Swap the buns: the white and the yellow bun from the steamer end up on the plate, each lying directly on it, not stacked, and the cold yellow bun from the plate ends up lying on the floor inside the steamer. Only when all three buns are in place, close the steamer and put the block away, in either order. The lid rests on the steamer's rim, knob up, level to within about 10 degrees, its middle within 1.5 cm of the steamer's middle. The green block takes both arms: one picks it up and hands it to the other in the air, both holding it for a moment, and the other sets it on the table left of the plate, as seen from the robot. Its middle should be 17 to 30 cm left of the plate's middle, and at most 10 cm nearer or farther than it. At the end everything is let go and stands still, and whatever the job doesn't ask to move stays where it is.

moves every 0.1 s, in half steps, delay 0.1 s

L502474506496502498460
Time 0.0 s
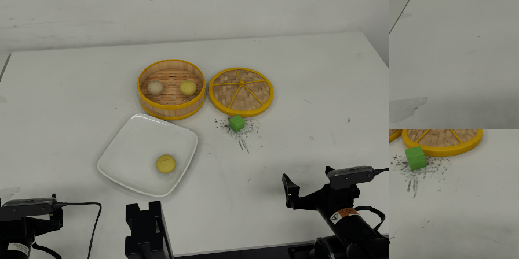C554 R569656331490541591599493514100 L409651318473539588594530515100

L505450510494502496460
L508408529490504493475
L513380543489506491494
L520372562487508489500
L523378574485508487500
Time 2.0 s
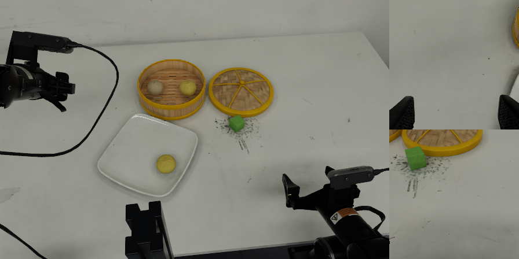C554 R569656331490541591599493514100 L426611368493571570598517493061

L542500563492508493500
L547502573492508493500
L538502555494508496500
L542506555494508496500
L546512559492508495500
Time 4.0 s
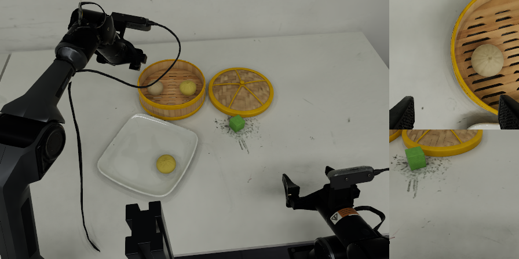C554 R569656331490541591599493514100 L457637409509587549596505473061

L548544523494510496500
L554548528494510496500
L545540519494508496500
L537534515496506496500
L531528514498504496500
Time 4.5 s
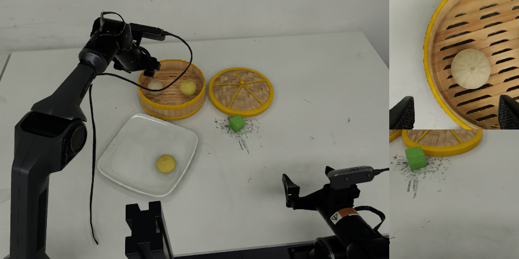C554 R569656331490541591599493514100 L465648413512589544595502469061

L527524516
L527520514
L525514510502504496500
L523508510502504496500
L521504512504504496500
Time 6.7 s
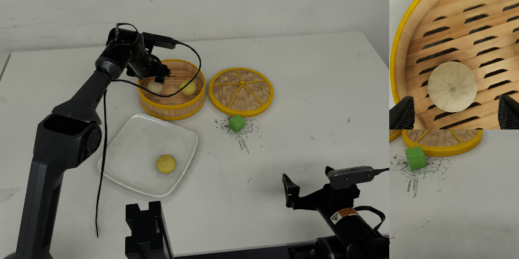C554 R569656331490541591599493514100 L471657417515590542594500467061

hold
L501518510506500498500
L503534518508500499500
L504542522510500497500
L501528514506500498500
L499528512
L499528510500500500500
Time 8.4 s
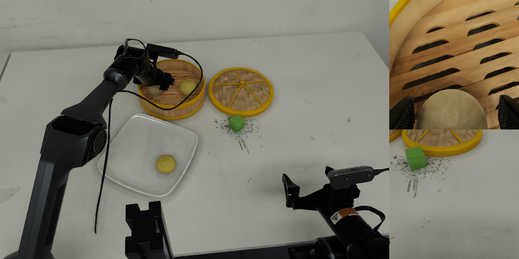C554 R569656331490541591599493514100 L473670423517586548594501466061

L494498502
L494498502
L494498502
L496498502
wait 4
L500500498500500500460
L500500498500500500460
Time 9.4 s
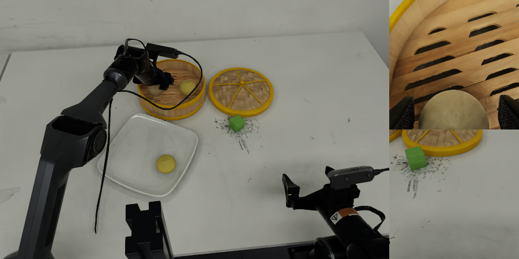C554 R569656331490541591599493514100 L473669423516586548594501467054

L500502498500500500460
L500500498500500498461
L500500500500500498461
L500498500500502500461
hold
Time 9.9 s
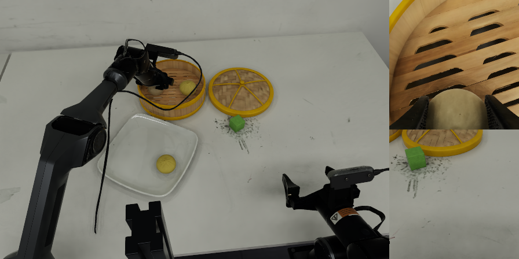C554 R569656331490541591599493514100 L473670423516586548594501467039

hold
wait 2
L501476488
L498456478
L495422460500510498490
L492400447500520500490
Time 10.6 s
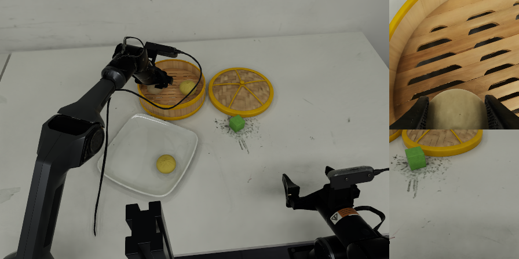C554 R569656331490541591599493514100 L472664421517586548594501465039

L491414433500526500490
L483436425498526500490
L483462425498522500490
L485490425500522500490
L485506425502522500490
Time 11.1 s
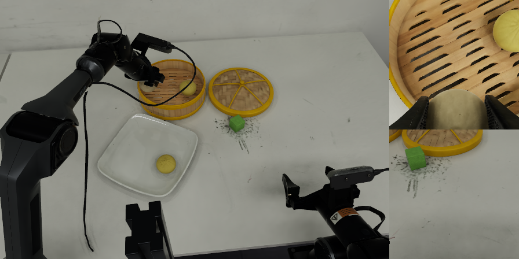C554 R569656331490541590599493514100 L471651407525587543587500451039

L485516423502522500490
L485522425502522500490
L485524425502522498490
L485524423504520498490
L485526423504520498490
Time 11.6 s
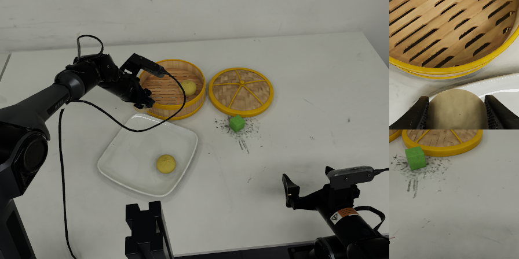C554 R569656331490541590599493514100 L468654390532587538578499437039

L485526423504520500490
L483528423502522500490
L485534425502522500490
L485540427502522498490
L487540433502520498490
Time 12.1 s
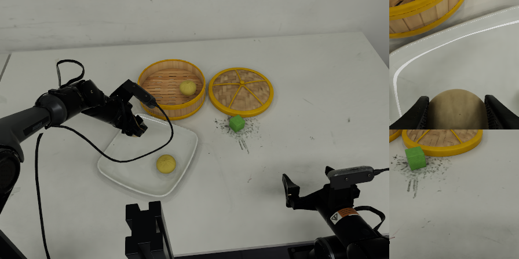C554 R569656331490541590599493514100 L466660372539586533567498425039

L491530453502514500490
L492530467502508500490
L494532475500504500490
L494534477500504500490
L495532482
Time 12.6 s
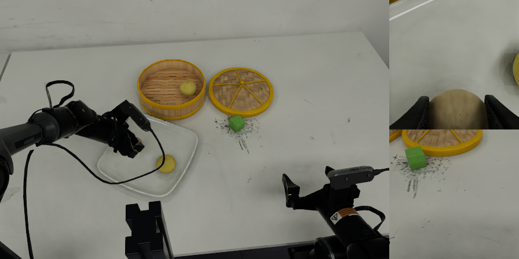C554 R569656331490541590599493514100 L464666363542585530560499420039

L495528484
L495524486498502500490
L495524486
L495524486
L495526486
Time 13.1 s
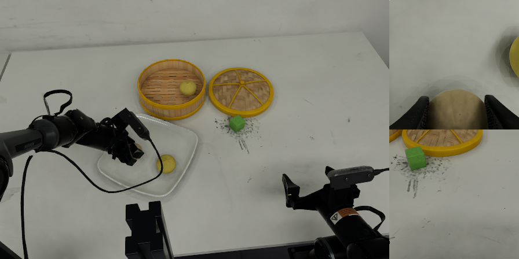C554 R569656331490541590599493514100 L464670360543585530558499419039

L495526486498502500490
L497522490
L497518492
L496514494
L497514492494498502490
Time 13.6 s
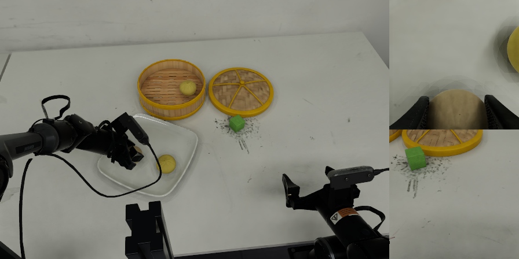C554 R569656331490541590599493514100 L464671359544584531557501418039

L497516492494498502490
L497514492494498502490
L498512494
L498508496
L500506496
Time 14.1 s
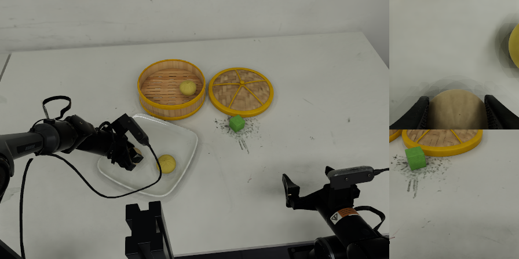C554 R569656331490541590599493514100 L463673359543585529557499418039

hold
hold
hold
hold
L500500500500500500529
L500500502500500500530
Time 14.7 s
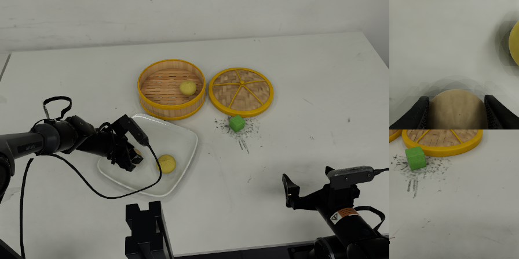C554 R569656331490541590599493514100 L463673358543585529558499418041

L500500500500500500525
L500500500500500500506
hold
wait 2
L505476510
L511454521
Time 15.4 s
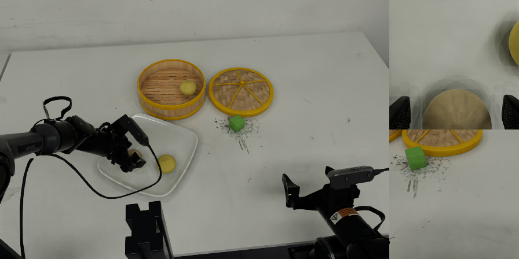C554 R569656331490541590599493514100 L463673358543585529558499419067

L527424548504502494500
L544404565509506487500
L551418574511506485500
L553446572509506485500
L551468568505506486500
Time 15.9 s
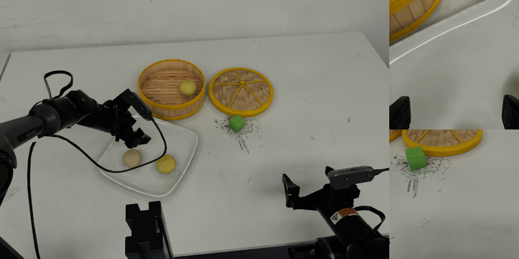C554 R569656331490541590599493514100 L468660371547582534558501418067

L553478570505506486500
L555482572507506486500
L557484574507506486500
L557484574507506486500
L557484574507506484500
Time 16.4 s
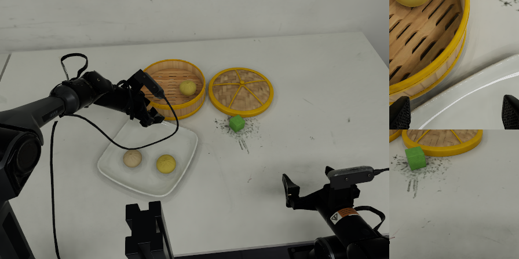C554 R569656331490541590599493514100 L477658387553577536556500417067

L555482572509506485500
L555484572509506485500
L555482572509506487500
L554482566507506486500
L543484543505506490500
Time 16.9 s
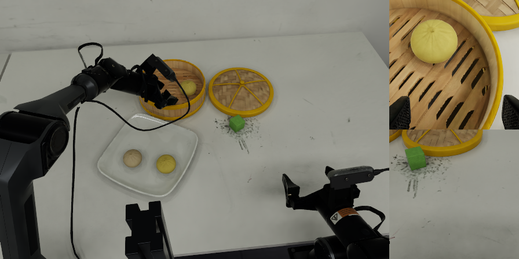C554 R569656331490541590599493514100 L487658405560569540555500416067

L536484535505506490500
L534484530505504490500
L532484530505504492500
L530484526503504492500
L527484520501504492500
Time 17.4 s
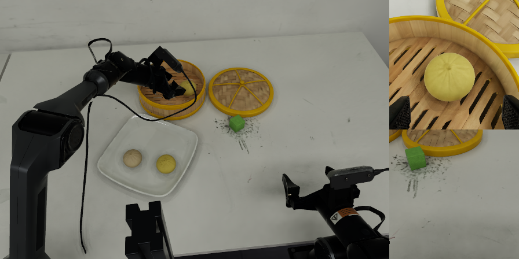C554 R569656331490541590599493514100 L491658412563566541554500416067

L521484514502504494500
L519486511502504496500
L519486511502504496500
L519486511502504496500
L517486509
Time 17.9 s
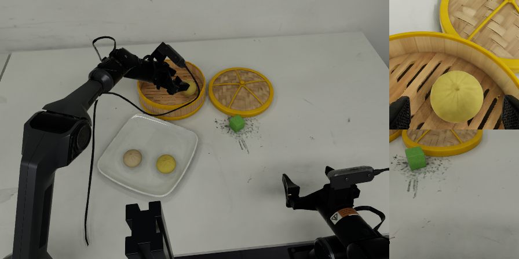C554 R569656331490541590599493514100 L494658416565564541554499416067

L516486503
L512486499
L512486497
L510486497
L510486497
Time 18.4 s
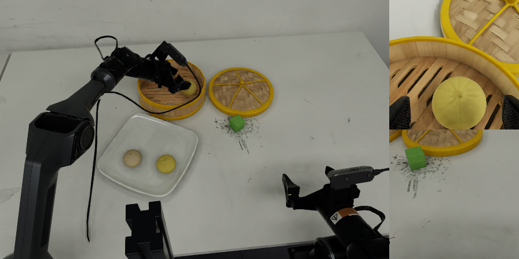C554 R569656331490541590599493514100 L495658417565564541553499415067

L510486495
L508488497
L504492496
L502492500
L500494500
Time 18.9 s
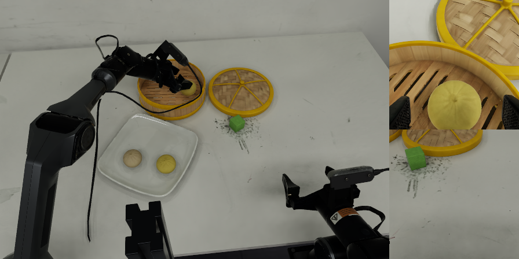C554 R569656331490541590599493514100 L496657417566564540552499415067

L500494500
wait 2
L508516507
L515530511
L519540513
L513536511
L509532513
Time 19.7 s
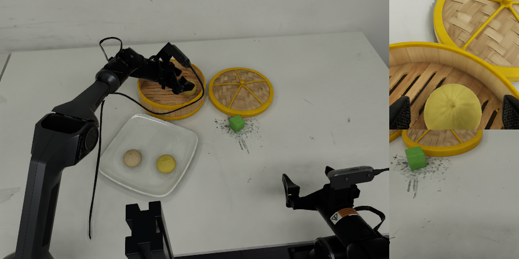C554 R569656331490541590599493514100 L498660417567564539551499414067

L507526515
L507524515
L507524513
L509522511
L507522513
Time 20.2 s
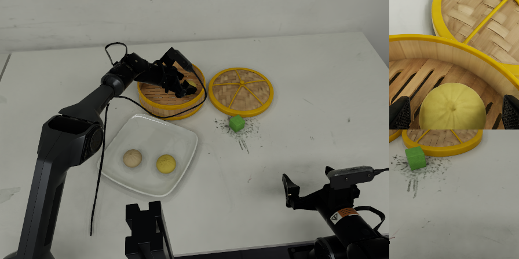C554 R569656331490541590599493514100 L499665418567564539551498414067

L507522513
L505520512
L503514510
L501508508
L502506506
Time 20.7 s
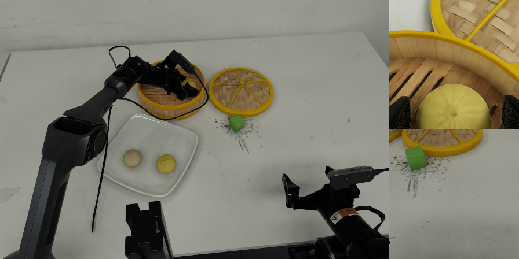C554 R569656331490541590599493514100 L501667419567564538551498414067

L500506506
L500506506
L500506504
L500506502
L500506500
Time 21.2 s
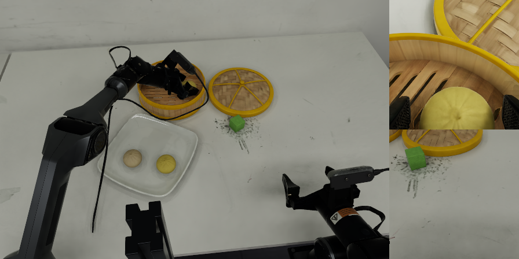C554 R569656331490541590599493514100 L501668420566563540552499415067

hold
hold
hold
L500502500500500500460
L500502500500500500460
L500502500500500500460
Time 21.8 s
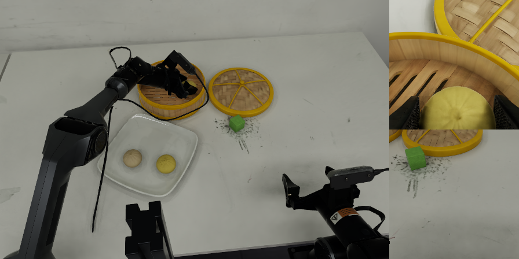C554 R569656331490541590599493514100 L501668420566563540552499415049

L498500500500500500460
L498500500500500500460
L498500500500500500460
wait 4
L495478490
L489458481
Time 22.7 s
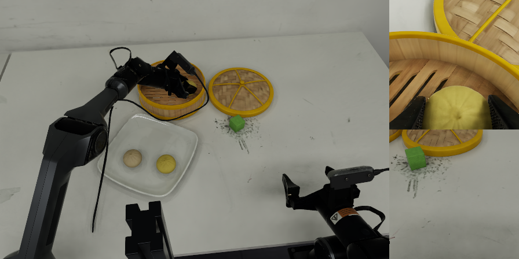C554 R569656331490541590599493514100 L501668420567563540552499415044

L479432458498500502490
L470408442498500504490
L465414431500502506490
L459434427500502506490
L461458431500502506490
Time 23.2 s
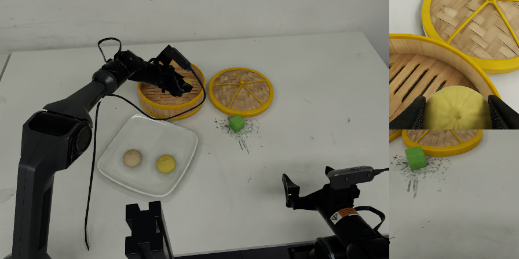C554 R569656331490541590599493514100 L497656409565566538552498415044

L459474431499502508490
L459478431500500506490
L461478433
L461490433502498504490
L460502435502498504490
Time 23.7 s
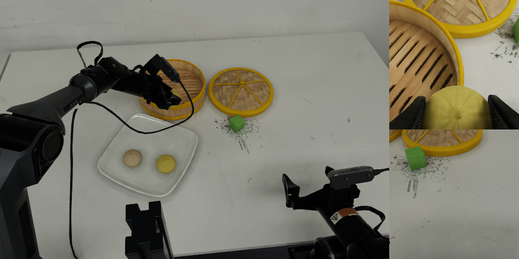C554 R569656331490541590599493514100 L489653393563570535551497414044

L460510437500498506490
L466528445
L471544454500500504490
L477550462502500504490
L484534477
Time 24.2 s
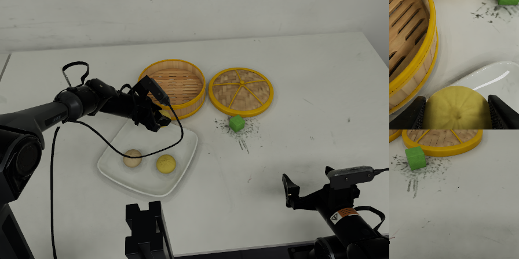C554 R569656331490541590599493514100 L482660379560573533551497414044

L487526485
L489522491504500500490
L489522491
L491520491
L492520493
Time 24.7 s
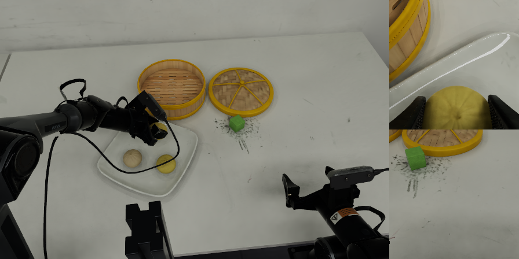C554 R569656331490541590599493514100 L479667375559573534551499414044

L494518494500500502490
L494516496
L496518494
L496520494
L496520494
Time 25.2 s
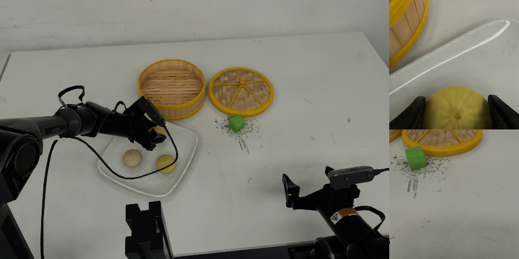C554 R569656331490541590599493514100 L478669374558574535551500414044

L498514496
L498508498
L500504500
L500504500
L500504500
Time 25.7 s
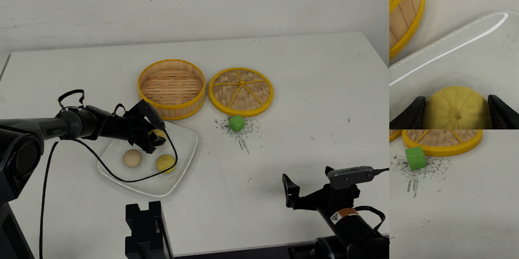C554 R569656331490541590599493514100 L478671373558574535551500414044

L500504500
hold
hold
hold
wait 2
L502498500500500498533
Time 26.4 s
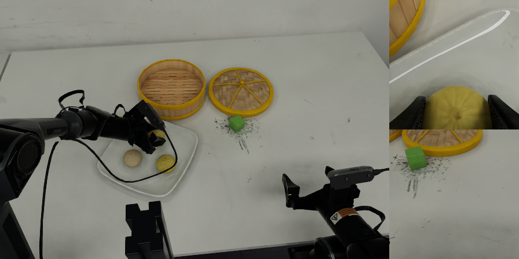C554 R569656331490541590599493514100 L478672373558574534551500414044

L502498500500500500533
L502498500500500500527
L500500498500500500508
hold
hold
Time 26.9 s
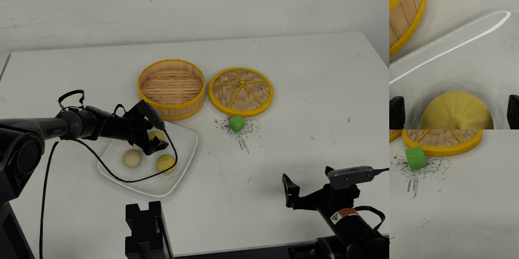C554 R569656331490541590599493514100 L478672373558574535552499414075

hold
L500478498
L500454496
L506442478495510508500
L511436465495522516500
L516454445492530524500
L517472429490532527500
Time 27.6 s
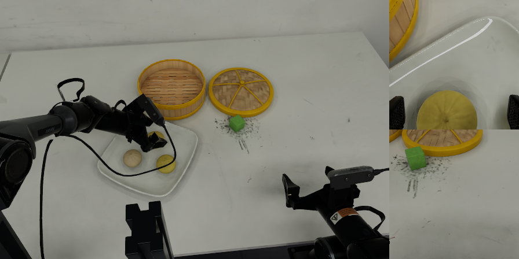C554 R569656331490541590599493514100 L479664368555579527544500410075

L517488429490530525500
L514494439492526522500
L511494451495522518500
L508492472497514512500
L508492478499510510500
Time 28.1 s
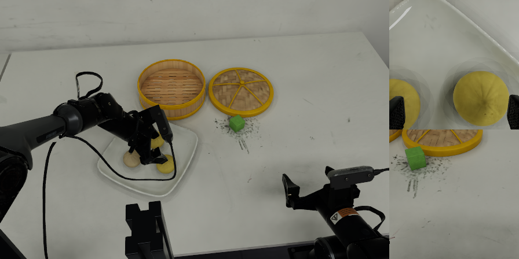C554 R569656331490541590599493514100 L481664356547587512528498404075

L507492482499510508500
L507492480499510508500
L507490482502508506500
L507490484502508506500
L505490486502508506500
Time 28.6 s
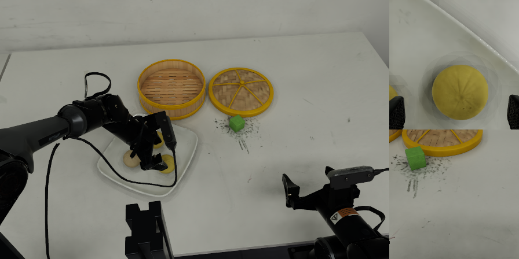C554 R569656331490541590599493514100 L482664351543590507521497402075

L505492484500508506500
L505492488502506504500
L504490496
L504490500
L504490502
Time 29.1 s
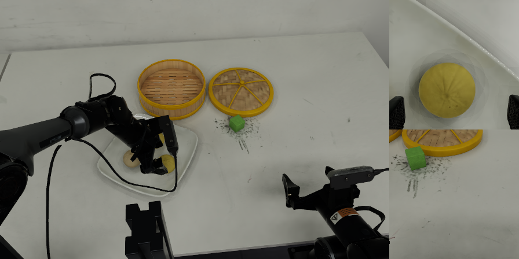C554 R569656331490541590599493514100 L483664349540591504517497402075

L504492502
L502492502
L502492502
L502494502
L502496502
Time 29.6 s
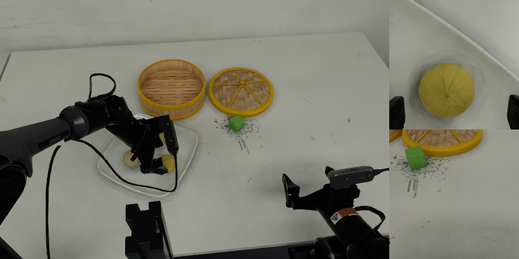C554 R569656331490541590599493514100 L483663348540591505517498401075

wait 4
L504520504
L507538509
L509548509
L506542504
L504540500
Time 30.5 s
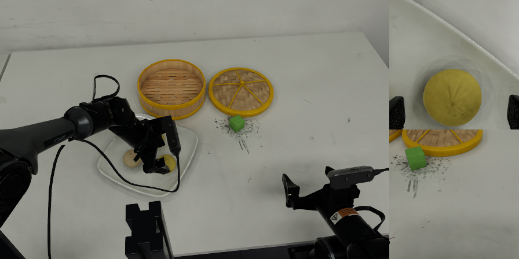C554 R569656331490541590599493514100 L484666350540591506517499401075

L504540500
L502542500
L502538498
L502536498
L502534498
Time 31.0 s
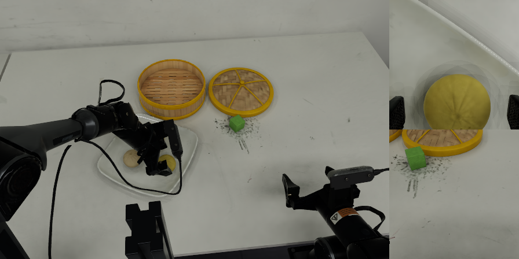C554 R569656331490541590599493514100 L485671351541591506517499401075

L500536496
L500532496
L498526494
L498522494
L498520494
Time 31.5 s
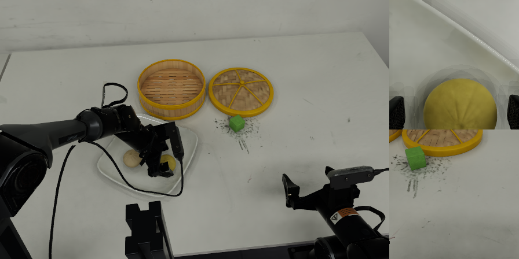C554 R569656331490541590599493514100 L486673352541591506517499401075

L498518494
L496518494
L496518494
L496514494
L498508496
hold
